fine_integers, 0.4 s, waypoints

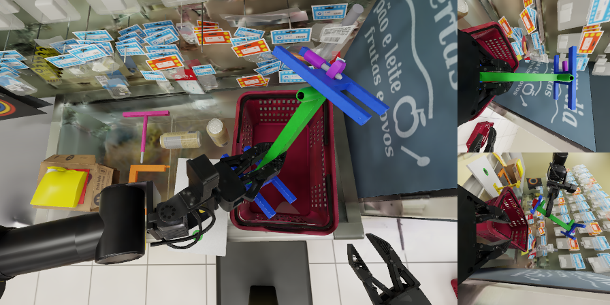R 216 -240 263, 89 45 -13, 44 -89 -6, 47. L 411 -46 391, 54 -77 -34, -79 -60 14, 22. Camera 296 -6 882, 24 12 -96, -1 -99 -13
21573,-24013,26308,-20844,-4272,-18087,4668,41093,-4578,39091,19882,-8652,12949,2238

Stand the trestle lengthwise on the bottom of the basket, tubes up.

21546,-23993,26297,-20846,-4270,-18073,4747,40712,-6757,36210,24487,-4878,10880,0
